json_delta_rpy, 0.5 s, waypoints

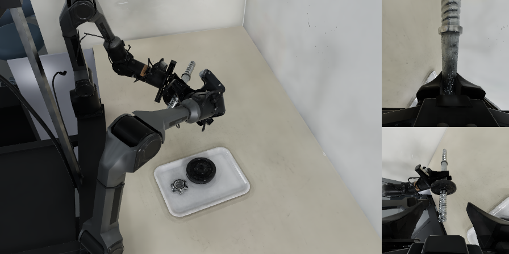R 292 79 207, -15 76 -63, 56 -46 -69, 99. L 321 202 143, 82 -45 -34, 39 2 92, 22. Camera 98 -745 994, 17 66 -73, 97 -25 0

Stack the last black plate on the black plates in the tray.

{"right": {"position": {"x": 0.7, "y": 19.1, "z": -3.4}, "rotation": {"roll": 2.2, "pitch": -1.2, "yaw": -1.2}, "grip": 1.00}, "left": {"position": {"x": 0.5, "y": -1.1, "z": 5.4}, "rotation": {"roll": -0.6, "pitch": -1.0, "yaw": -0.2}, "grip": 0.00}}
